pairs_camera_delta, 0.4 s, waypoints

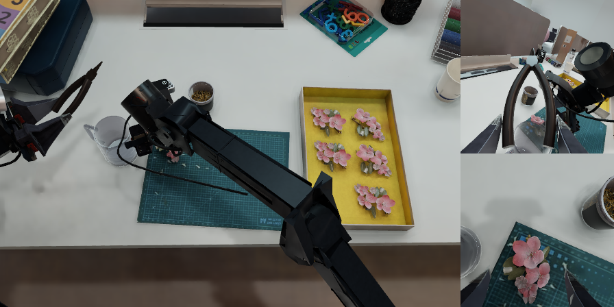R -130 -44 891, -18 -5 98, 94 -31 15, 68. L -303 -77 763, 83 -50 25, 54 58 -61, 49. Camera 851, 2 -43 -90

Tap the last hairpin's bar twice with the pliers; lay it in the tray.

R: position x=-5 y=-3 z=-2 rotation rx=+0.9 ry=+0.4 rz=+0.2 grip=-1 | L: position x=+0 y=+0 z=+0 rotation rx=-0.1 ry=+0.1 rz=+0.0 grip=-19
